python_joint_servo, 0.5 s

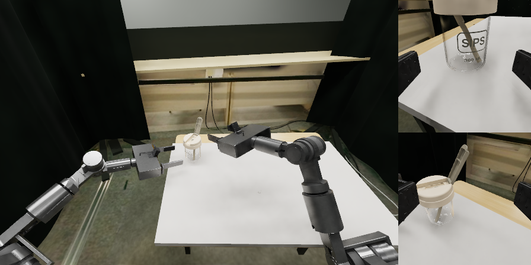R joints 138 -88 -103 -92 31 69 -11, 658 -82 176, 77 53 -34, 57 -82 1, 94. L joints -119 -77 125 -78 -91 39 67, 674 108 47, 41 -90 -17, -91 -41 -1, 94. Torso joints 26. Base. Camera 52 0 621, 81 0 -59, -1 -100 -2
right.servo_j([2.416, -1.539, -1.805, -1.599, 0.543, 1.205, -0.188])
right.gripper.move(0.094)
left.servo_j([-2.081, -1.347, 2.176, -1.366, -1.597, 0.680, 1.173])
left.gripper.move(0.094)
torso.move(0.026)
base.move(0.000, 0.000, 0.000)

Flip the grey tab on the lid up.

right.servo_j([2.412, -1.537, -1.803, -1.613, 0.542, 1.211, -0.186])
left.servo_j([-2.074, -1.350, 2.155, -1.373, -1.580, 0.697, 1.164])
